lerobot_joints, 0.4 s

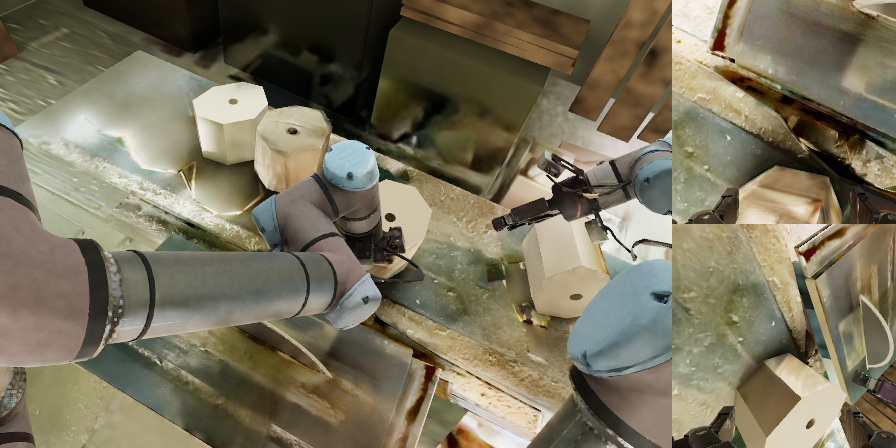R joints 70 -62 79 -82 -53 -69, 640 -268 196, -11 69 -72, -62 52 59, 88. L joints 43 -69 103 -139 -91 -58, 537 -30 120, 17 -20 -96, -18 96 -23, 88. Camera 18 -4 868, 62 5 -78, 22 -97 11
{"right_j1.pos": 70.2, "right_j2.pos": -62.2, "right_j3.pos": 79.3, "right_j4.pos": -81.9, "right_j5.pos": -52.8, "right_j6.pos": -69.2, "right_grip.pos": 100, "left_j1.pos": 43.5, "left_j2.pos": -69.1, "left_j3.pos": 102.9, "left_j4.pos": -138.9, "left_j5.pos": -91.2, "left_j6.pos": -57.7, "left_grip.pos": 100}

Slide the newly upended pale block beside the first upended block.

{"right_j1.pos": 66.6, "right_j2.pos": -66.7, "right_j3.pos": 85.3, "right_j4.pos": -88.0, "right_j5.pos": -51.9, "right_j6.pos": -75.5, "right_grip.pos": 100, "left_j1.pos": 36.6, "left_j2.pos": -69.0, "left_j3.pos": 104.0, "left_j4.pos": -138.2, "left_j5.pos": -78.3, "left_j6.pos": -69.3, "left_grip.pos": 100}
